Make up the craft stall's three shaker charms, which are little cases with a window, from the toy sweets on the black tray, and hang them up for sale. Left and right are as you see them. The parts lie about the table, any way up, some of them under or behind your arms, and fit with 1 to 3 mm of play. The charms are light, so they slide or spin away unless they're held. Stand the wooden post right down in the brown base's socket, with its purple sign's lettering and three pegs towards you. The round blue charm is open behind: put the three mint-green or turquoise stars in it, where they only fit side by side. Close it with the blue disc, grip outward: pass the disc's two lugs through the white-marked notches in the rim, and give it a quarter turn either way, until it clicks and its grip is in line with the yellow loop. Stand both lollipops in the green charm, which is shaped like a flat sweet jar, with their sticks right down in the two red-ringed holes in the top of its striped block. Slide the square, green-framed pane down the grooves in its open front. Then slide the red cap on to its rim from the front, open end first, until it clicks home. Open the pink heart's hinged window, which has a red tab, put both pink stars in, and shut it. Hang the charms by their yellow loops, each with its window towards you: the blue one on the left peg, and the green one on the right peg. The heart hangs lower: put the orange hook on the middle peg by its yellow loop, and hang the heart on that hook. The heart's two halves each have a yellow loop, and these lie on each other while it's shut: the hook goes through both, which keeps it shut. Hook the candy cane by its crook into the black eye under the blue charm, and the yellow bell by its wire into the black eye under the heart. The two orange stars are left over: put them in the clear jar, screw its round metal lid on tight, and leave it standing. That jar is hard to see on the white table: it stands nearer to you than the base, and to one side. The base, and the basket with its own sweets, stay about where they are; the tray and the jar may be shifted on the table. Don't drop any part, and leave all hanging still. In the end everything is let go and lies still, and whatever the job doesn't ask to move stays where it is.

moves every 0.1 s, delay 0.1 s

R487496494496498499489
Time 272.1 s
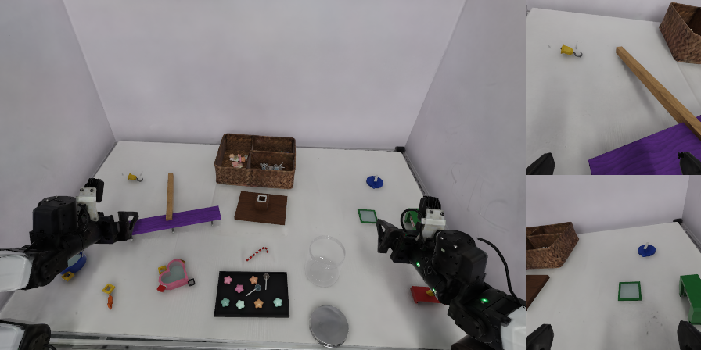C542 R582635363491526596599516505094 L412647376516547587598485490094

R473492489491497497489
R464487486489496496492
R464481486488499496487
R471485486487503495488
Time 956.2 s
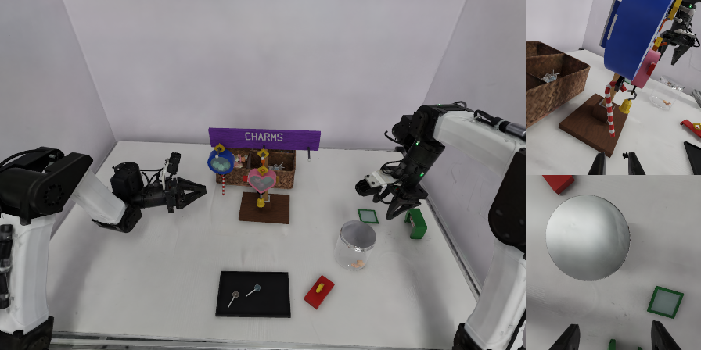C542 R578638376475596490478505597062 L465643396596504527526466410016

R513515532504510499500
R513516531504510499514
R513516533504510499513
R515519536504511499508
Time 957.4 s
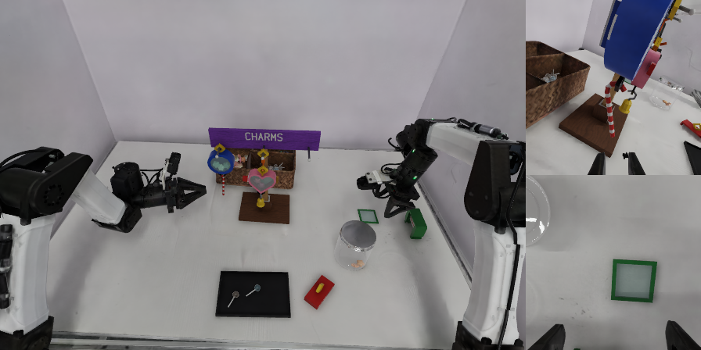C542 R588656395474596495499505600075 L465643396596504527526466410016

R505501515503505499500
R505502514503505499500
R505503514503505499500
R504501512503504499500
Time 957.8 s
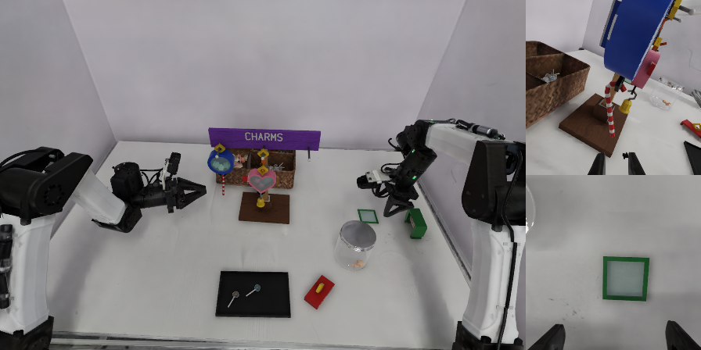C542 R589658397474596496501504600075 L465643396596504527526466410016

R503499510503503499500
R502496509503503499500
R501496508503503499500
R501496508503503499500
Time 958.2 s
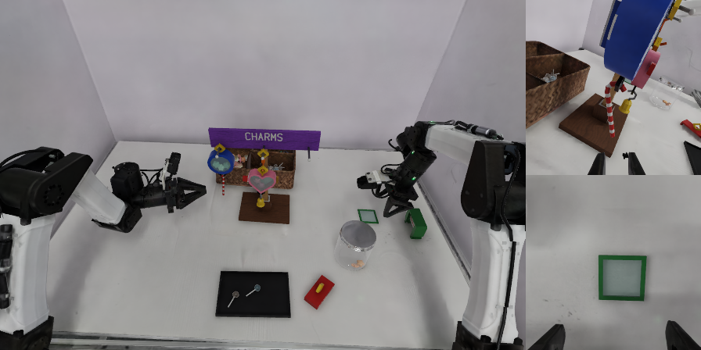C542 R590658397474596497502504600075 L465643396596504527526466410016

R501496508503502499500
R501496507502502499500
R501496505
R501499502
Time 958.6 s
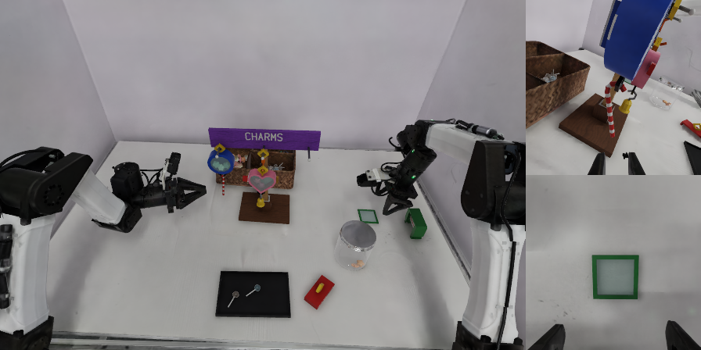C542 R590657400474597500504501600075 L465643396596504527526466410016

hold
R501502498
R501502498
R501502498
R500502498
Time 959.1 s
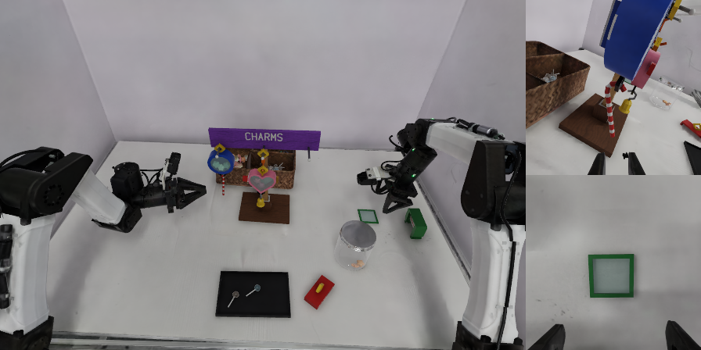C542 R590657400474597500505501600075 L465643396596504527526466410016

R500502498
R500501498
R500501498
hold
R496510496
R492520493499498500500
R492524494
R493522497
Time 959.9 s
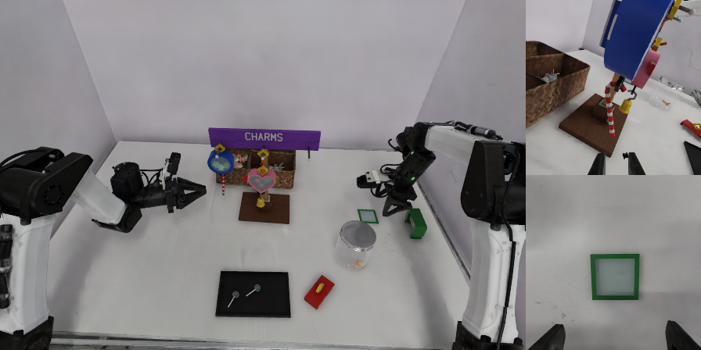C542 R590661397475597497505504600075 L465643396596504527526466410016

R493517503
R493517503
R493517502
R494516501
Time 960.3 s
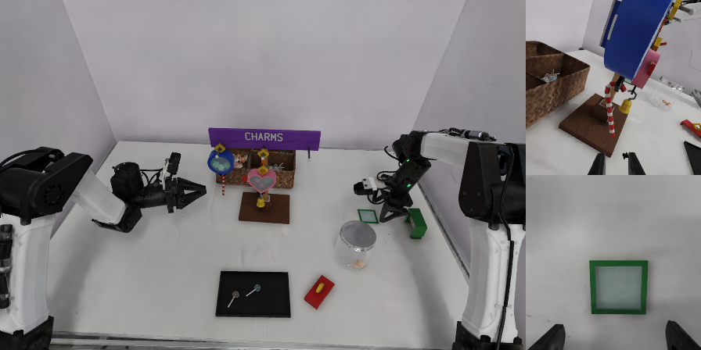C542 R589665398475597499504503600075 L465643396596504527526466410016

R494514500
R494512501
R494511502
R494512502
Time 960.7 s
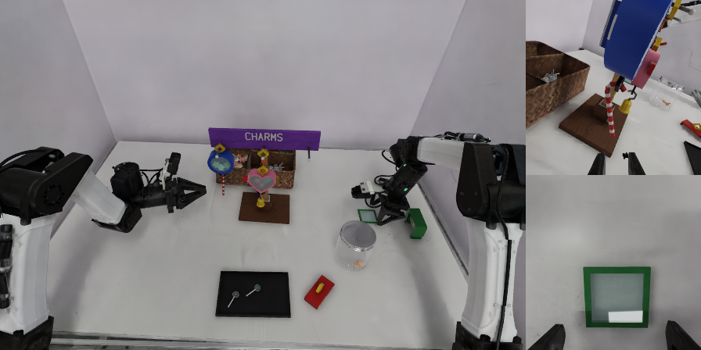C542 R588669399475597499504502600075 L465643396596504527526466410016

R494511501
R495508500
R496505499
R496503498
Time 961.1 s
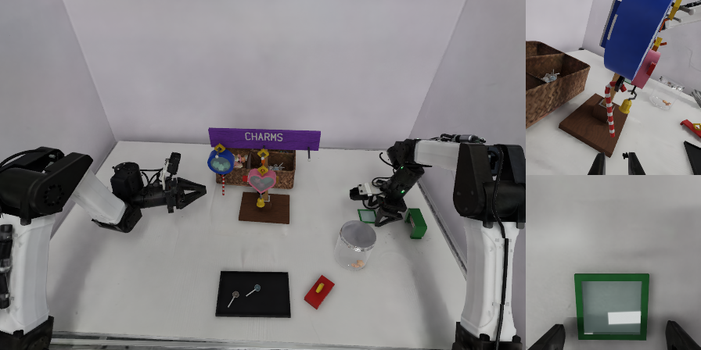C542 R588671399475597499504502600075 L465643396596504527526466410016

R496503498
R496502498
R497501499
R497501499
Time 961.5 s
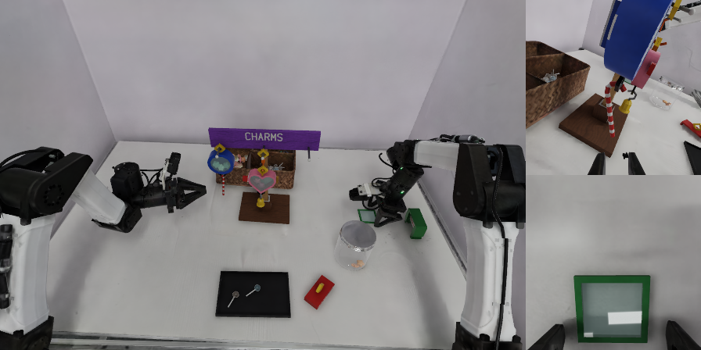C542 R588672399475597499504502600075 L465643396596504527526466410016

R497501499
R497501499
R497501499
R497501499
R497501499
R497501499
R497501499
R497501499
R497501499
R497501499
R497501499
R497501499
R497501499
R497501499
R498501499
R499501498
R501501498
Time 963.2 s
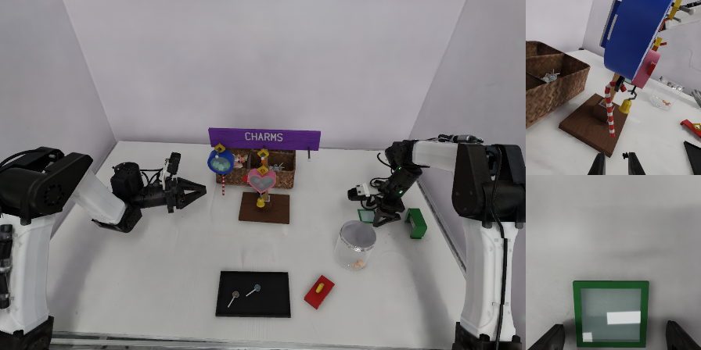C542 R587672400475597500504501600075 L465643396596504527526466410016

R501500498
R501501498
R501501498
R501501498
R501501498
R501501498
R501501498
R501501498
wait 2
R501501499500500500474
R501501499500500500474
R501501498499500500483
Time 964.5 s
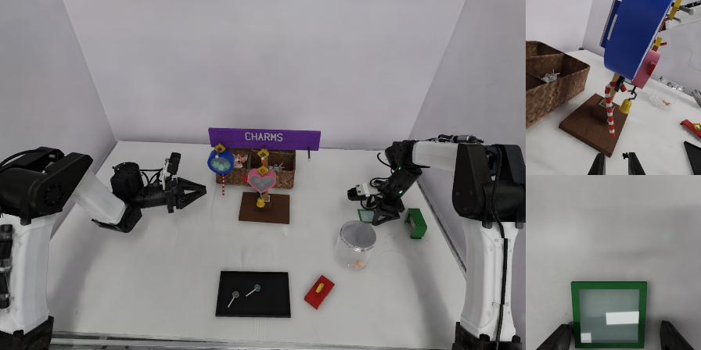C542 R587672400475597500504501600060 L465643396596504527526466410016

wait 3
R501490499500500500507
R501480499
R500471498
R500461498
R500462502
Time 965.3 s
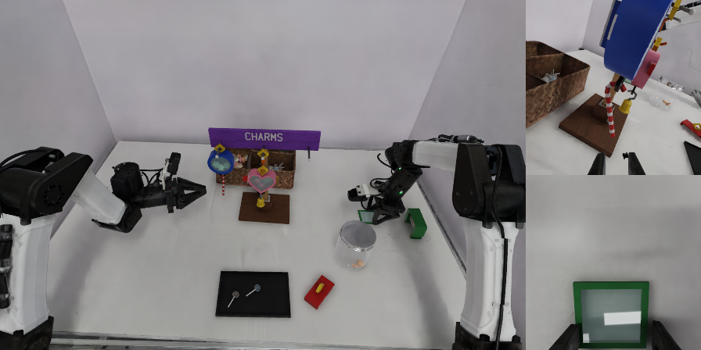C542 R586671397475597495504506600053 L465643396596504527526466410016

R501464510505500500500
R500468514508500500500
R500470516509500500500
R500471517509500500500
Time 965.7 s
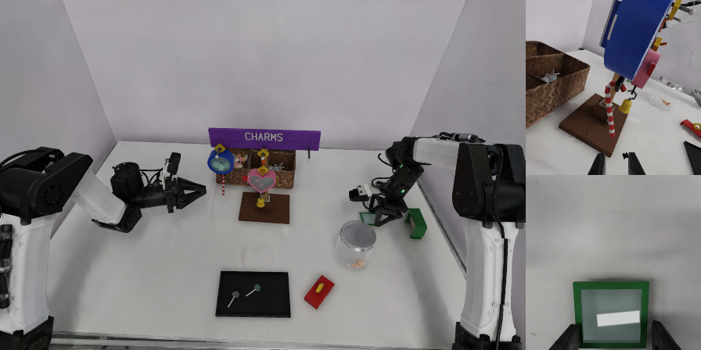C542 R587670395475596492504510599053 L465643396596504527526466410016

R500471518510500500500
R500474516509500500500
R500480511507500500500
R500491506503500500500
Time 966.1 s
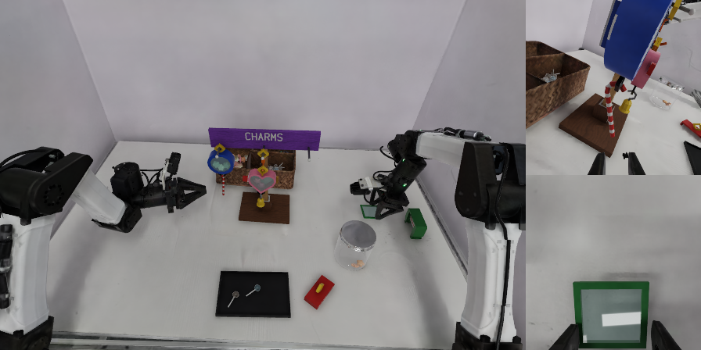C542 R586662399475597499504502600053 L465643396596504527526466410016

hold
R500506499
R500507498
R500506499
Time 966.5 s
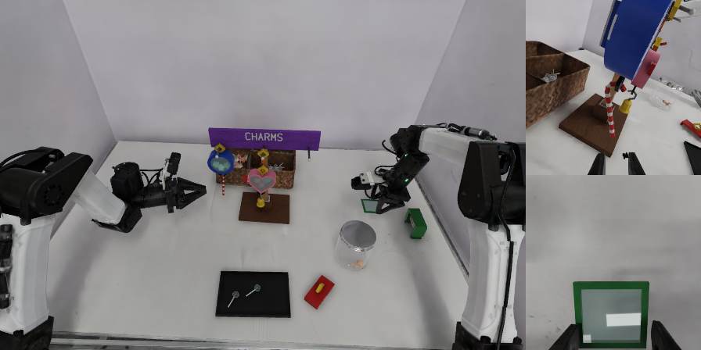C542 R586661400475597501504500600053 L465643396596504527526466410016

R500506499
R500506499
R500506499
R500506499
R500505499
R500503500
hold
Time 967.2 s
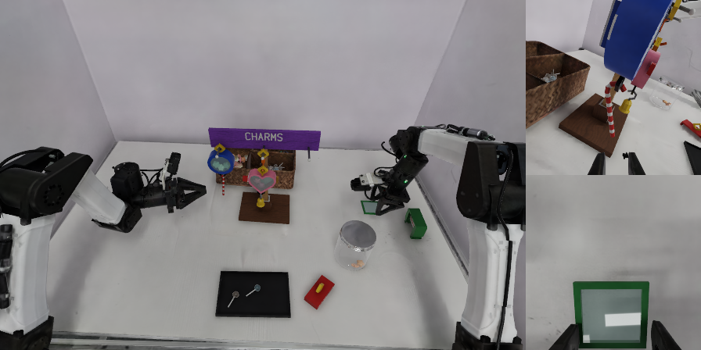C542 R586662399475597499504502600053 L465643396596504527526466410016

hold
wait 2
R504500493500493500500
R509501487500486500500
R511502480500479500500
